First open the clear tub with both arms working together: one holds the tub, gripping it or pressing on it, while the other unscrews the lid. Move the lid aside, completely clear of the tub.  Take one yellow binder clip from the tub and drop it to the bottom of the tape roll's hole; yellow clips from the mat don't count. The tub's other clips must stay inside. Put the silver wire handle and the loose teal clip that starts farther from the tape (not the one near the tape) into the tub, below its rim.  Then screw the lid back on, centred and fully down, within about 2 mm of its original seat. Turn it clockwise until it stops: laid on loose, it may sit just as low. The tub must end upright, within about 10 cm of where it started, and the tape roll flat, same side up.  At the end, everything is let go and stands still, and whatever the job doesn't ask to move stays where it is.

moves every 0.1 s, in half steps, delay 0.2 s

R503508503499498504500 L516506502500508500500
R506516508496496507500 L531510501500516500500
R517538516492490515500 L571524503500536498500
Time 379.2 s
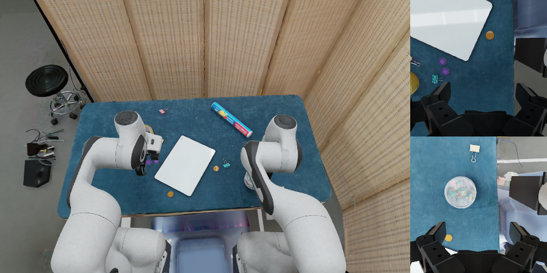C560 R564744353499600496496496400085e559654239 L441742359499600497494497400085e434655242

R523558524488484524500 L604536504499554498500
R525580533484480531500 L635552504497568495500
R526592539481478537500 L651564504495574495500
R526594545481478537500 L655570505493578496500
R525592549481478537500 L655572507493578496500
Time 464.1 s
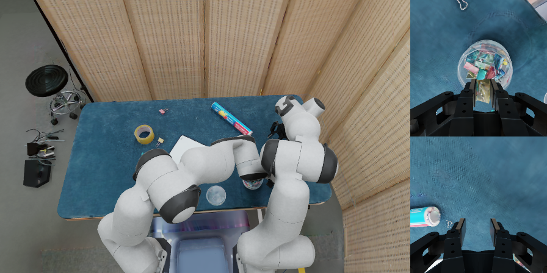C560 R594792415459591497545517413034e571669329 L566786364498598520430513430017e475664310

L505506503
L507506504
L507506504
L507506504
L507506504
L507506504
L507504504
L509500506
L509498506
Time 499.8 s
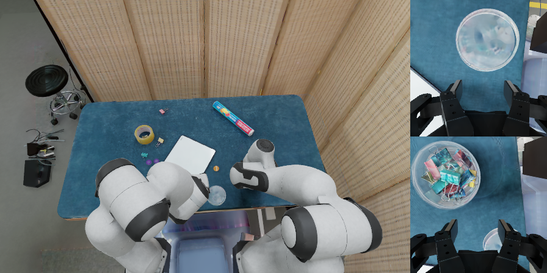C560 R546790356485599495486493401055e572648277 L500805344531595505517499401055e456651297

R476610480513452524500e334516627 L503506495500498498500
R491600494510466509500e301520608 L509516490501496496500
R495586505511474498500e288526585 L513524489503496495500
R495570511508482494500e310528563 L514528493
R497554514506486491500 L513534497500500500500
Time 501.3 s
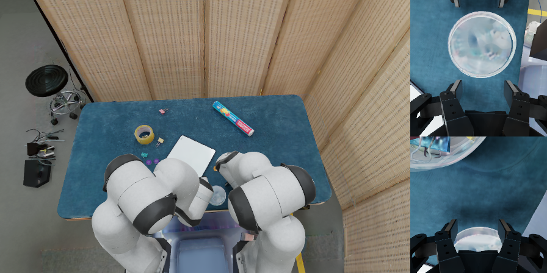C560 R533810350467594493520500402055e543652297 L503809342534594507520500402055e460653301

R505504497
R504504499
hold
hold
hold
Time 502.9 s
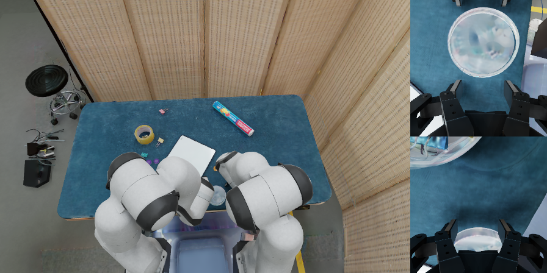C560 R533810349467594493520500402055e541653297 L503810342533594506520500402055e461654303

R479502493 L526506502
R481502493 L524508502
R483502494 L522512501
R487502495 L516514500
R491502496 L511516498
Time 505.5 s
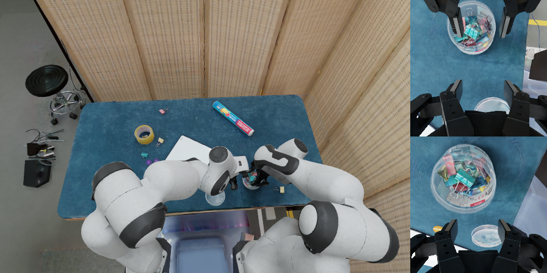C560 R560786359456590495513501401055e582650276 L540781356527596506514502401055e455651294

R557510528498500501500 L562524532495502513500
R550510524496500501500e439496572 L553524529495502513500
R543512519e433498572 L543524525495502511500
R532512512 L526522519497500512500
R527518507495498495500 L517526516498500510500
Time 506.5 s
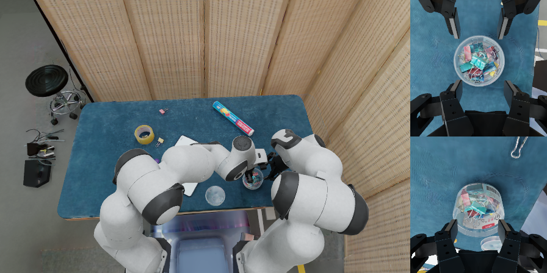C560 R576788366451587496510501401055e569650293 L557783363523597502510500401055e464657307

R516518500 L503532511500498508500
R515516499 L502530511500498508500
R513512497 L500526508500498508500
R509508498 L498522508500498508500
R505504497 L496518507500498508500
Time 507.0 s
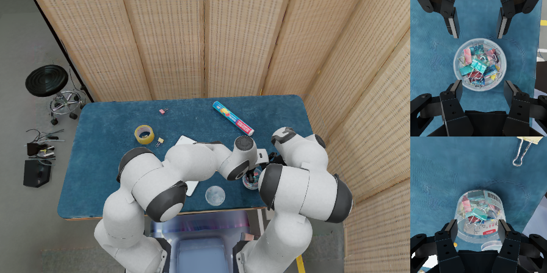C560 R578790367452588495511501401055e562651299 L559785364523597501510499401055e466659309

L496516507502498509500
L494516507502498509500
L495516505501498506500
L497512503
L500508502
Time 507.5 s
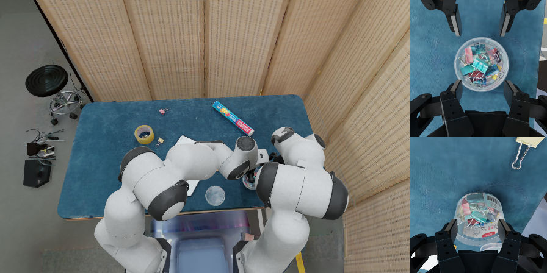C560 R579791367453588495511500401055e561651300 L559786364521598502511500401055e467659310

hold
hold
L498496500
L498496500
L498496500
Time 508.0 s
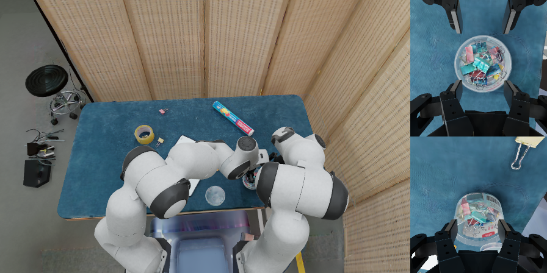C560 R579791367453588495511500401055e562651299 L559788365519598502511500401055e467660311

L498496500
L498496500
L498496500
L497496497
L497496497
R485490492 L472496489
R468480486 L445498479500498498500
R425478470501496496500 L395498458501496494500
R378476460505498497500 L352496442502494490500
R330476453512498503500 L320494428503494486500
R307474449517498506500 L300490423505494489500
R312474444517498504500 L294490424509494490500
R327476442516498500500 L296488424511494490500
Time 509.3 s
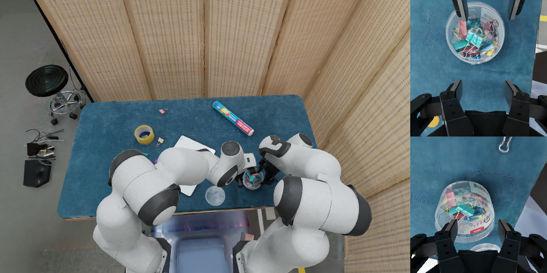C560 R568791360462591487516493401055e572649289 L543789358523597500514497401055e460655304

R360500450513498497500 L303492428511494490500
R387520458512498495500 L311498432510494492500
R424554473510498494500 L350530447510494492500
R446580485508500494500 L388560461510494492500
R468590494506498491500e341502606 L430588475510496494500
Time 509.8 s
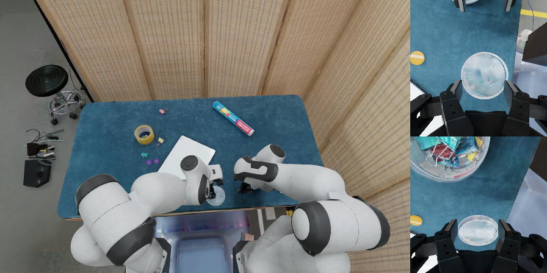C560 R540792350463592490519498402055e577649280 L510790346530595502518496402055e449648285

R489592502506496485500e284512594 L454612487506496499500
R499574512504494483500e284516567 L476608496503498505500e588534630
R498558518504494483500e308524546 L492600508500498508500e586540628
R495542519501494486500 L499582514500498510500
R494528515502496490500 L498562516500496510500
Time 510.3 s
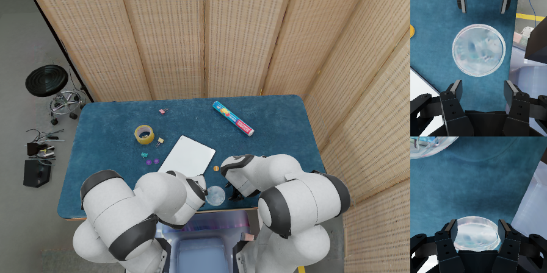C560 R533805346462592493518500402055e559649292 L501800340538592507519500402055e451649288

R491516510 L492544515500496508500
R488508505 L489530510501496506500
R487502503 L485520504502496507500
R487498501 L481516504502496507500
R489498502 L479514501502496507500
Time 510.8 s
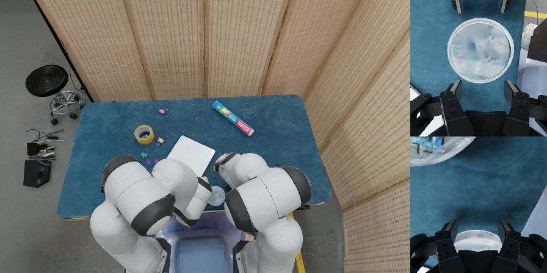C560 R533810348468594492521499402055e540653296 L504808342537593505519498402055e459653300

R489498502 L479516501502498507500
R489498502 L480516499502498507500
R491498502 L484514500501498506500
R494498501 L490512500
R496498501 L496508501
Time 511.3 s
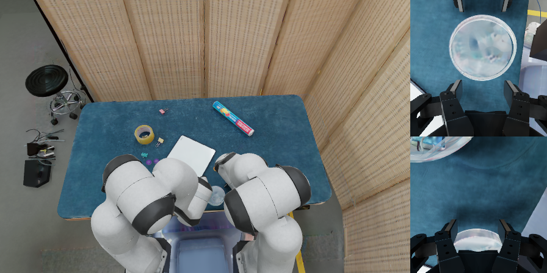C560 R532810348467594493521500402055e540653296 L502808342535593507520500402055e459653301

L500504502
hold
hold
hold
hold
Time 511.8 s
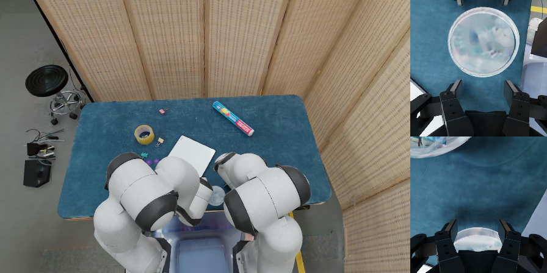C560 R532810348467594493521500402055e540653296 L501810342533594507520500402055e461654303

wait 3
L500496498
L500496498
R499500498 L502500499
R497502497 L505502497
R495504497 L509506498
R491506496 L515510499
R489506495 L518512500
R489506495 L520514501
R489506495 L523514499
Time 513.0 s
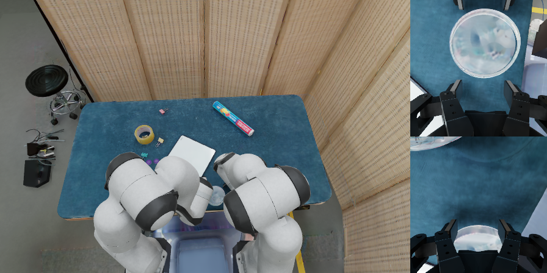C560 R531810348466594493520500402055e540653296 L502810342534594508521500402055e461654303

R488506497 L523514497
R488506497 L523512497
R485506494 L525508498
R485506494 L525506500
R485506494 L525506498
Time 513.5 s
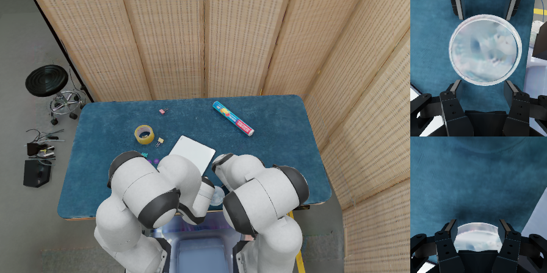C560 R529811348466594494520501402055e539653295 L503811343534594507520500402055e462655304

R485504494 L525506498
R485502494 L525504498
R485496494 L525498498
R485492492 L525494498
R485482492 L525484498
R485472492 L525476498
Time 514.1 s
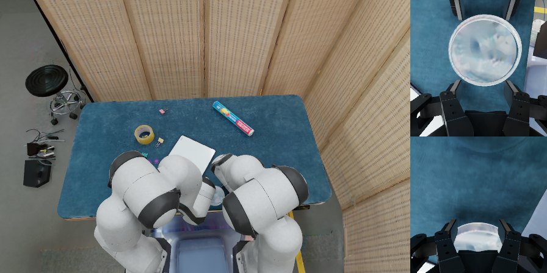C560 R529811348467594494520501402055e539653295 L504811343533594508520501402055e462655304

R484468490495500505500 L523472497
R478464489496502507500 L517468498
R474470488497502512500 L514470495
R471476485497502512500 L510472494
R471482483497500512500 L508476492499502494500
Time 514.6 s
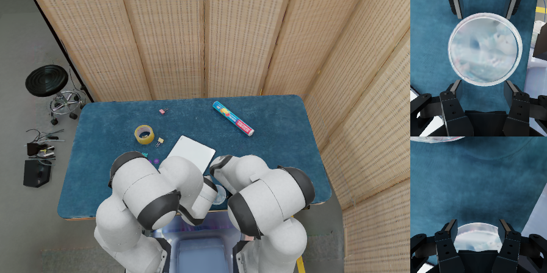C560 R530808349472596494521500402055e542652294 L505809344531595507522500402055e462655304

R471486483496498509500 L511476490499502494500
R473488483496498507500 L513478491499502494500
R475488484496498507500 L513478491499502494500
R475488486496500507500 L514478493499502494500
R478490489498500508500 L515480496499502494500
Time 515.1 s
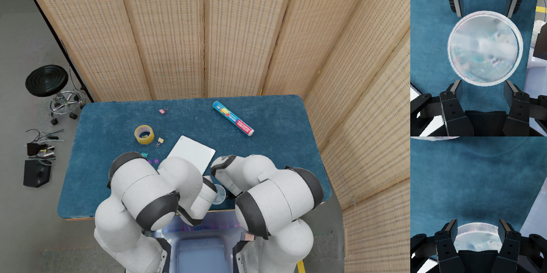C560 R530807349470595494520500402055e547651294 L505809344531595507522501402055e462655303

R480492491498500508500 L517484498499502494500
R481494491499498506500 L519486498499502494500
R481494491 L521488499499502494500
R483494492 L521488499499502494500
R483494494 L521488499499502494500
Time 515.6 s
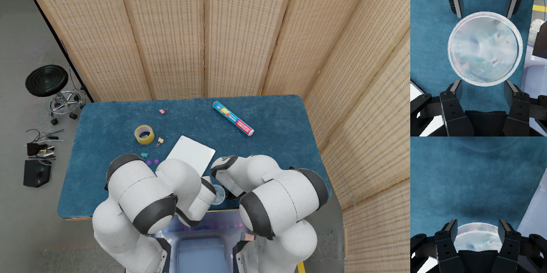C560 R529806348469595494520500402055e549650293 L504808343531595508521501402055e460654301

R483494494 L521488499499502494500
R481494493 L521488499499502494500
R481494493 L521488499499502494500
R481494493 L521488499499502494500
R481494493 L521488499499502494500
R481494493 L521488499498502493500
R483488494 L523482499498502493500
R485482494 L523474499498500493500
R493462496499498506500 L530452503499500494500
R497444497498500508500 L534432504499500494500
R502418500499502512500 L539408507499500494500
R504394501500502516500 L541390508502500492500
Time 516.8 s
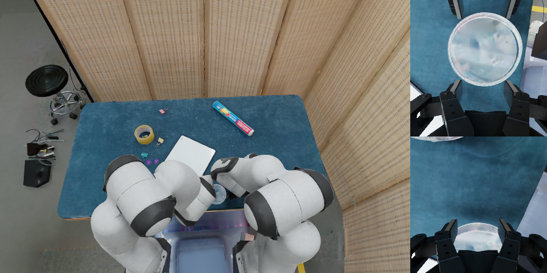C560 R531805349473596493521498402055e554650292 L506806344531595507521500402055e459653298

R515388506503504521500 L552388513501500494500
R525390508504504519500 L562392517
R540422512502504519500 L579422521500502498500
R552454515501504515500 L591452524498504501500
R547482511498504510500 L584478520497504503500
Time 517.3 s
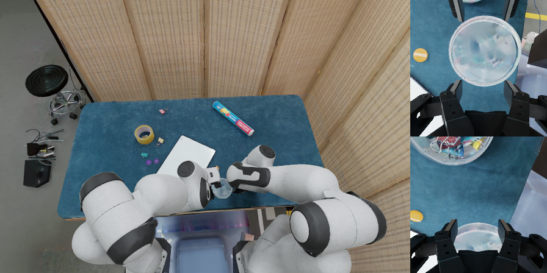C560 R538790352469595493520499402055e579649279 L513789347532595508520501402055e450648285

R558496516496502507500 L596494527495504505500
R567500522494500507500 L605502534492504506500
R562502523494500507500 L601510533493504504500
R573504528494500507500 L610512537491504504500
R579506529495502505500 L616516538491504504500
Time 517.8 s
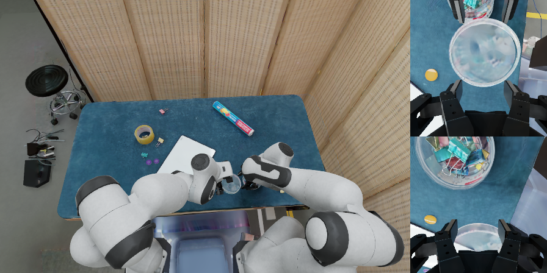C560 R548786355461592496515502401055e586651271 L523782351527596508517504401055e449648284

R568508527493502504500 L605518534491502504500
R571508529493502504500 L608518538493502504500
R573510532493502504500 L609520541493504504500
R563510528493500504500 L600520537493502502500
R563512528493500502500e431488580 L599522534493502502500
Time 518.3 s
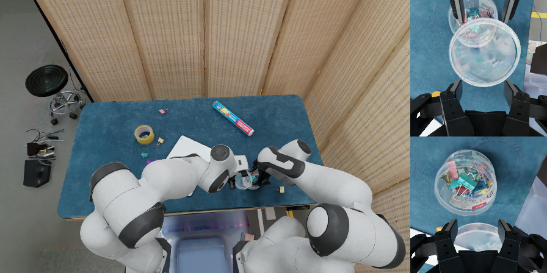C560 R562786360456590497512503401055e587651274 L537781356523597506513503401055e454650294

R556512524493498502500e422488586 L591526530495502503500
R551512520492498500500 L586526527
R545512519492498498500 L579526523496500501500
R530510513492496498500 L563526519
R520512511495496497500 L556530516
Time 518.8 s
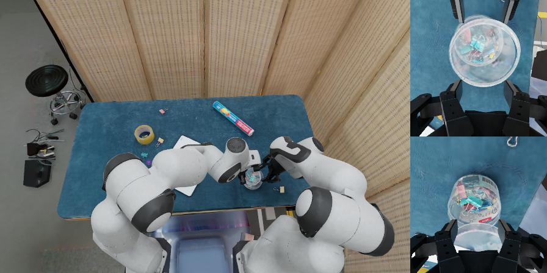C560 R573786364451587498509503400055e581650282 L549781361519598504511501401055e459654302

R516514510495496497500 L548534514
R514516510e396508580 L546536513
R515518508 L547536511
R513516507494496499500 L547536511
R513516507495496497500 L545536511
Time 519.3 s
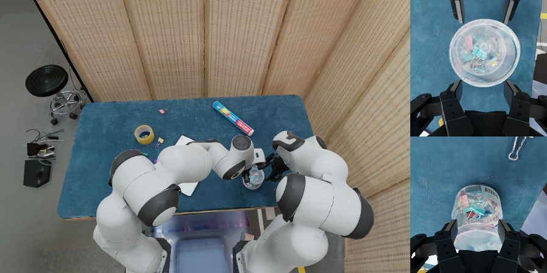C560 R577788366451587497509502400055e571649291 L553782363519598503511501401055e462656306

R513518507 L545538511
R509516506 L541536510
R505512505 L537532509
R503508505 L535528508
R501504504 L533526508
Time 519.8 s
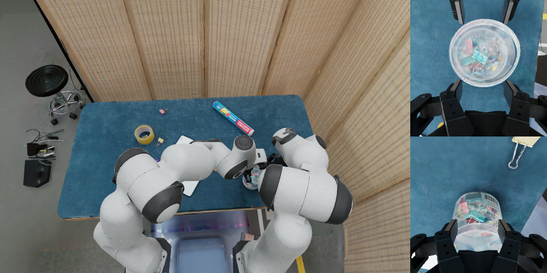C560 R579790366453588495510500401055e562651298 L555784363518598502511500401055e464657308

R499504506 L531524509
R499504506 L531524509
R497504503 L529524507
R495504503 L527524507
R493502502 L525522506
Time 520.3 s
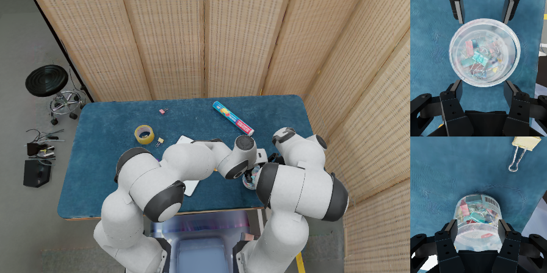C560 R580791366453588495510500401055e561651300 L556785364518598502511500401055e465658309

R491502502 L523520506
R491502502 L523520506
R492502500 L523518506
R492502500 L523518506
R492502500 L524518504
R492502500 L524518504
R492502500 L523518506
R492502500 L523518506
R492502500 L523518506
R492502500 L524518504
R494506501 L525524506
R493510502 L525528506
R493516502 L525536506
R495522503 L527544507
R498526501 L528550505
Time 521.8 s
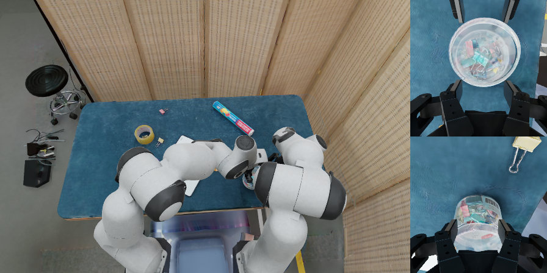C560 R580791367453588496510500401055e560652301 L556785364518598502511500401055e465658309

R498526501 L530550505
R498524501 L530544505
R495522503 L527540507
R493520502 L527536509
R493516502 L525530508
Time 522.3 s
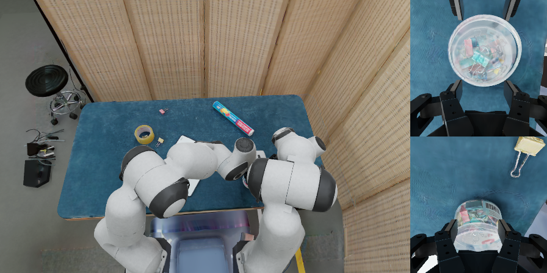C560 R581794367454588496510500401055e556654305 L556790364518598501511499401055e467660311

R489514502 L523526506
R487512501 L519522505
R486510499 L517522504
R484510498 L518522502
R484510498 L518522502
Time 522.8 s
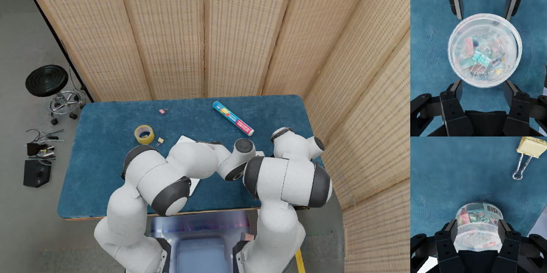C560 R581796367454589495510500401055e554655308 L556793364518598501512499401055e468661313

R484510498 L518522502
R484510498 L518522502
R484510498 L518522502
R484510498 L518522502
R484510498 L518522502
R484510498 L518522502
R484510498 L518522502
R484510498 L518522502
R484510498 L518522502
R484510498 L518522502
R484510498 L518522502
R484510498 L518522502
R482512498 L516522502
R480512497 L514522501
R480512497 L506520499
R481514495 L499516498
R483514496 L486512497
R486514497 L476506496
R489512495 L466500494
R493510496 L458496494
R497506495 L461494493502502490500
R503504495 L463496491501502486500
R507502496 L465500492500502482500
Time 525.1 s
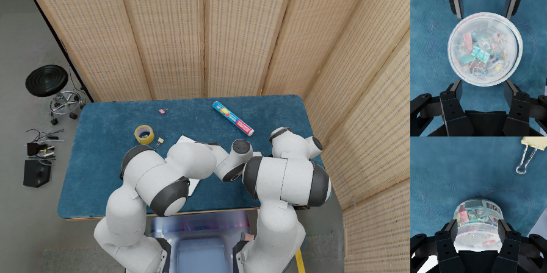C560 R578796367452588495511500401055e554655308 L553793364518598502512500401055e467660312

R511502497501500496500 L463504491500502482500
R519502498501500488500 L463506493502500482500
R527502498502500482500 L463506493502500482500
R536500496502502474500 L467482492498494489530
R539500491503502472500 L470458495497488495530
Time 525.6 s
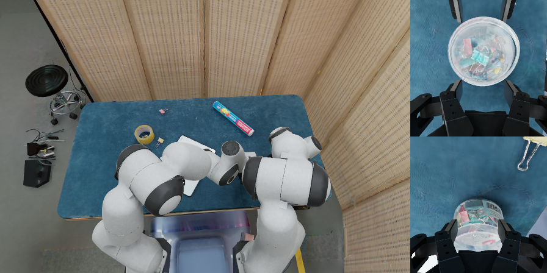C560 R577796368453588495511500401055e553655308 L552793364530595503511500401055e464659312

R540500487501502478500 L485450501488462505530
R540500487502500484500 L498448500480438514518
R539508485500504500530 L515462499474418521506
R537514484501506513530 L526478504474410524500
R527528482500510535528 L533496510475406527500
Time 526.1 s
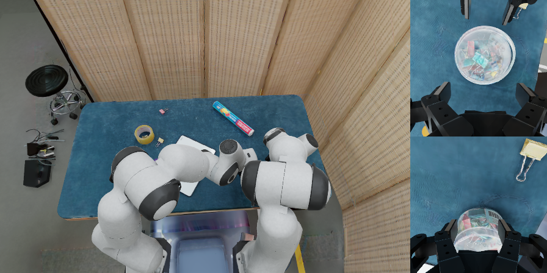C560 R580796369463593496511500401056e553654306 L552786363530595503530493405085e462657309

R520540484500512551517 L531512516477404527500
R524552485496512559506 L534526523481402528500
R527568484492512558500 L537534525485402527500
R520574484491508547500e537606647 L537542525488410526500
R510576486491504539500e535602626 L537544525491416527500
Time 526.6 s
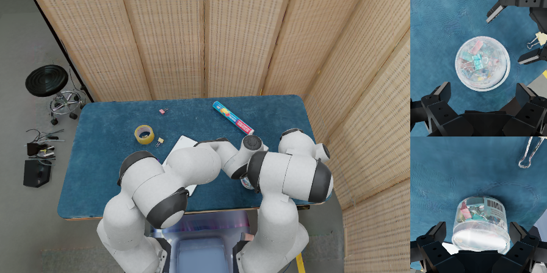C560 R578796367436577502502504400085e558658314 L560781362514599502581490442085e468658305

R498562489493500521500 L523548526495442519500
R491546494494498509500 L510548527499466514500e540538530
R499530498 L496540524500484508500e523526526
R506518499 L487530521498492508500
R517514498 L485518519499496506500
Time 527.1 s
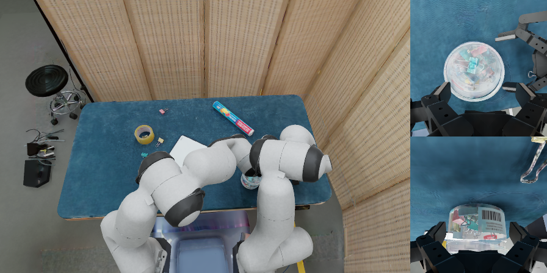C560 R575804365421561501499500400085e563669330 L567786363503600501598498479085e478664308

R521514497 L486512517
R522516495 L487510513
R522516493 L485512511
R520516495 L487512509
R515514496 L492512508
